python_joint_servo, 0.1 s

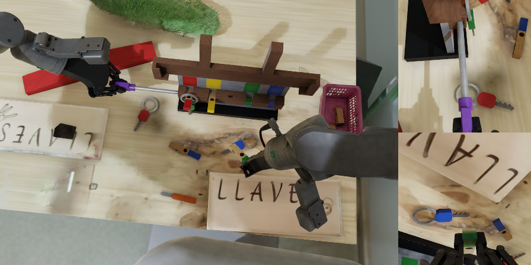R joints 86 36 -106 -118 -45 -40 48, 288 -26 106, 6 25 -97, -69 71 14, 13. L joints -78 67 107 -75 -48 -11 -63, 413 275 93, 3 -71 -70, -100 -5 0, 10. Camera 130 53 841, 27 5 -96, 17 -99 0
right.servo_j([1.498, 0.627, -1.853, -2.062, -0.783, -0.691, 0.832])
right.gripper.move(0.013)
left.servo_j([-1.366, 1.167, 1.863, -1.317, -0.833, -0.192, -1.098])
left.gripper.move(0.010)

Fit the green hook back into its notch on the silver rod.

right.servo_j([1.551, 0.526, -1.842, -1.952, -0.550, -0.640, 0.980])
right.gripper.move(0.000)
left.gripper.move(0.000)
